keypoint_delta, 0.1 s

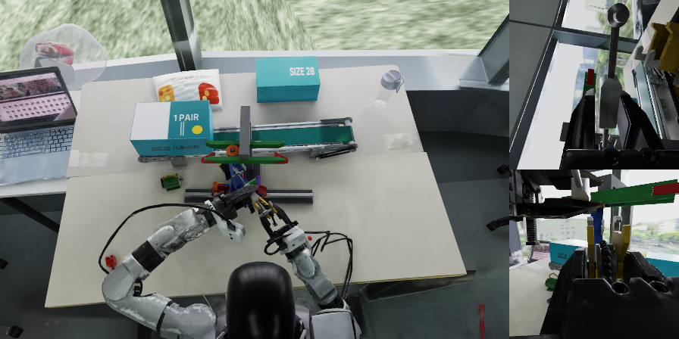R 14 842 310, -54 -25 80, 83 -1 56, 28. L -13 784 331, 85 1 53, 6 99 -13, 15. Camera 1063, -1 90 45, 100 2 0

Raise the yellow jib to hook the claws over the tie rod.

R491477514507496503500497497 L500500500497483504499513501
